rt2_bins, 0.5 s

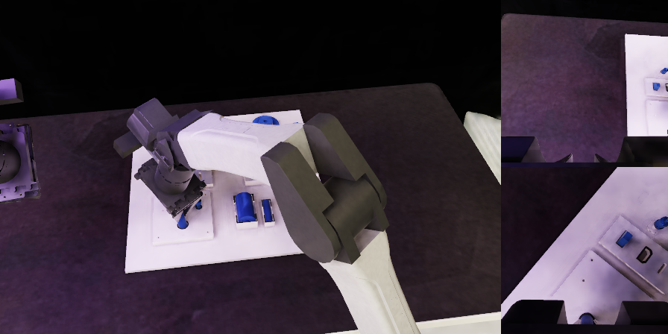R 406 13 44, 37 23 -90, 54 -84 1, 13. L 378 227 192, 64 0 -77, 0 -100 0, 25. Camera -128 -10 731, 67 -14 -73, -21 -98 -1

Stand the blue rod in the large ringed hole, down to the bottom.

0 127 128 126 133 119 127 255 128 128 128 128 128 128 169
